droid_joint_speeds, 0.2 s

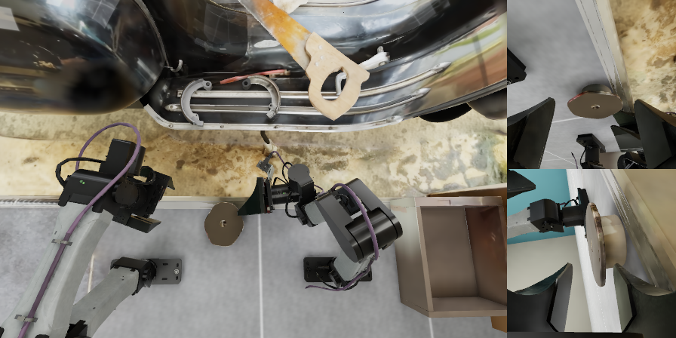R joints 28 116 24 65 -66 65, 171 -1 51, -10 98 -20, 1 -20 -98, 45. L joints -10 74 60 -75 0 -80, 186 210 136, 0 0 -100, 94 -35 0, 87. Camera 146 -1 824, 19 -4 -98, -1 -100 4

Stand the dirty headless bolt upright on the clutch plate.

[-0.29, -0.48, 0.00, -1.01, -0.17, -0.52, 0.46, 0.00, 0.00, 0.00, 0.00, 0.00, 0.00, 0.00]
